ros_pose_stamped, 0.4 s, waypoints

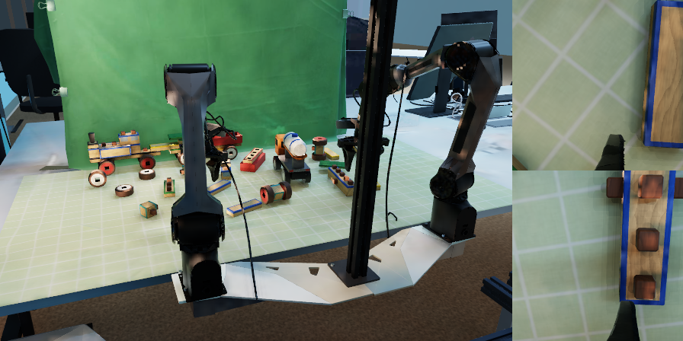R 252 -211 90, 12 3 -99, -11 -99 -4, 58. L 393 194 68, 19 -20 -96, -80 -60 -3, 58. Camera -689 424 499, 88 -31 -36, -33 -94 0
right_pose: {position: {x: 0.2521, y: -0.2112, z: 0.0904}, orientation: {x: -0.996, y: 0.058, z: -0.061, w: 0.018}}
right_gripper: {position: 0.0584}
left_pose: {position: {x: 0.3934, y: 0.1937, z: 0.0677}, orientation: {x: 0.886, y: -0.442, z: 0.131, w: 0.049}}
left_gripper: {position: 0.0579}

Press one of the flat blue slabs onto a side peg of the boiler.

right_pose: {position: {x: 0.2557, y: -0.2011, z: 0.0782}, orientation: {x: -0.997, y: 0.071, z: -0.018, w: 0.006}}
right_gripper: {position: 0.0576}
left_pose: {position: {x: 0.3931, y: 0.1856, z: 0.0607}, orientation: {x: 0.883, y: -0.451, z: 0.119, w: 0.060}}
left_gripper: {position: 0.0571}
